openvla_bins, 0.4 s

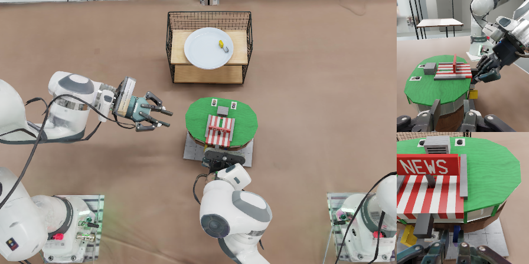R 88 77 962, 17 -41 90, 98 18 -10, 14. L -102 -41 906, 92 29 27, -20 93 -30, 31. Camera 1065, -3 -32 -95

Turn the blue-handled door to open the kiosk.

129 128 128 127 128 127 43 128 128 128 128 128 128 95
